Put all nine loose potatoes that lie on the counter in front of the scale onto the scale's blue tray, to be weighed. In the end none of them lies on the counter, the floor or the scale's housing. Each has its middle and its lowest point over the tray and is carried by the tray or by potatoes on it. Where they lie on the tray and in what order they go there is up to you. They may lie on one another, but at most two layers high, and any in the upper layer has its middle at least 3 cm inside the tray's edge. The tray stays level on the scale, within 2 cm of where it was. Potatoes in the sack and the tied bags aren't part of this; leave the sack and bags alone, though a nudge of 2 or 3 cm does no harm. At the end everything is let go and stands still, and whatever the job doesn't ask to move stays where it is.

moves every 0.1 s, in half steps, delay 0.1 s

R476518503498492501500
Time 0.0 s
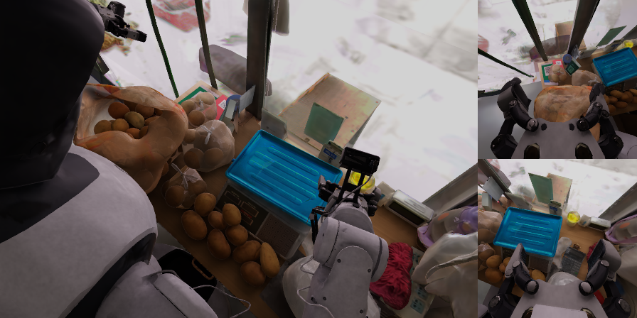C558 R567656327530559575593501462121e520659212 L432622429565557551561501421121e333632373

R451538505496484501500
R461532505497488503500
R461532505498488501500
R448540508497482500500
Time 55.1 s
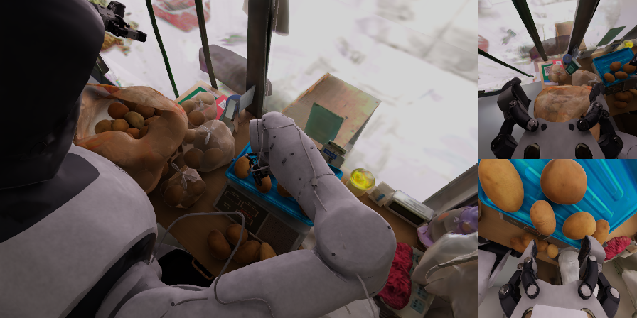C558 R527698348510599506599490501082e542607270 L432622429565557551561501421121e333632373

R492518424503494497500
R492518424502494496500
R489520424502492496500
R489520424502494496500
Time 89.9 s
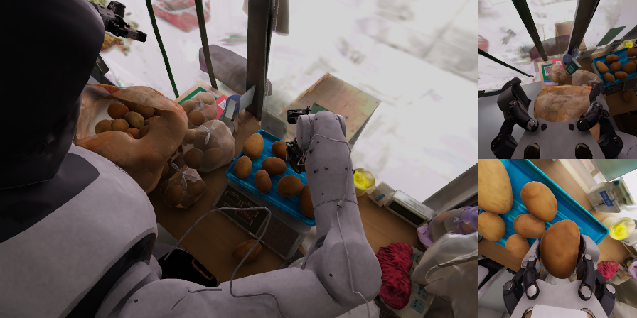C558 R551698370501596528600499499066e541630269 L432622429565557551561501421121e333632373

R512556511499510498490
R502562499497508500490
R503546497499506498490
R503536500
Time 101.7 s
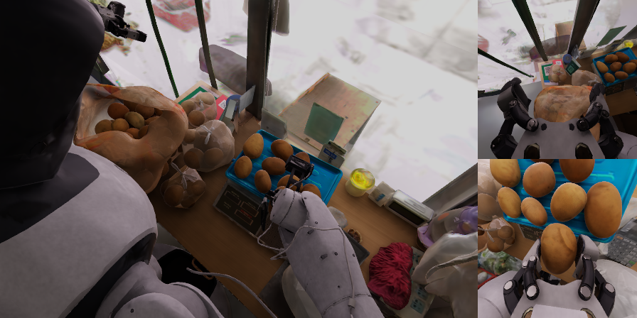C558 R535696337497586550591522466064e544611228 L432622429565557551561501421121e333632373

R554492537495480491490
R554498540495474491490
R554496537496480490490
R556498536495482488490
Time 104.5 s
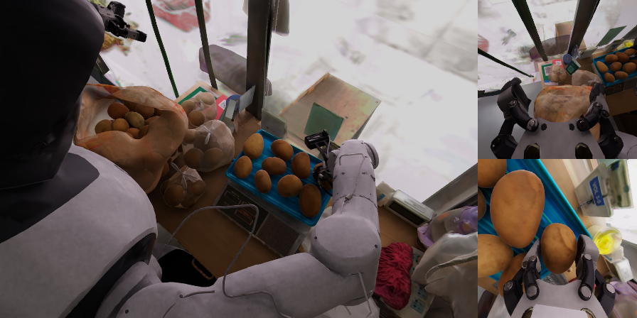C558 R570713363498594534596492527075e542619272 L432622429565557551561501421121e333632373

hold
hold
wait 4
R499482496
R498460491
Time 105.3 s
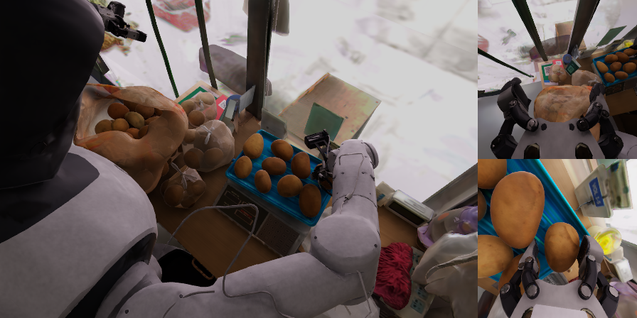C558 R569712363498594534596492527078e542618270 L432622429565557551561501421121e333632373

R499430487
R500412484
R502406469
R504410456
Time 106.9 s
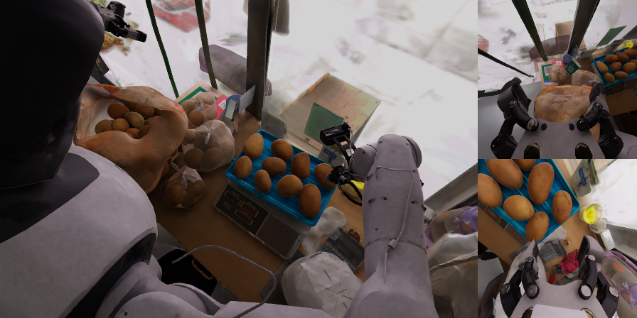C558 R571680344498594534596492527078e546607245 L432622429565557551561501421121e333632373

hold
hold
hold
hold
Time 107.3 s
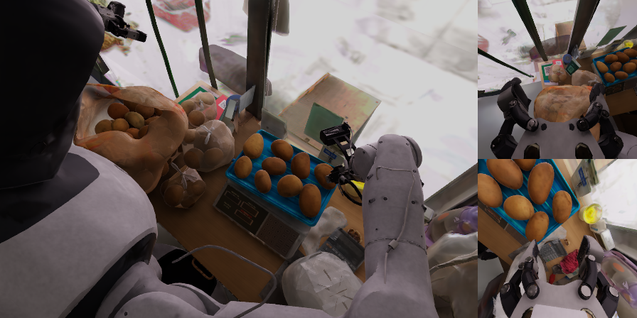C558 R571680344498594534596492527078e546607245 L432622429565557551561501421121e333632373

hold
hold
hold
hold
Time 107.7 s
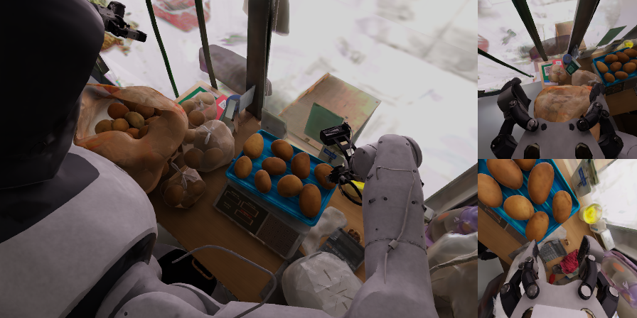C558 R571680344498594534596492527078e546607245 L432622429565557551561501421121e333632373

done
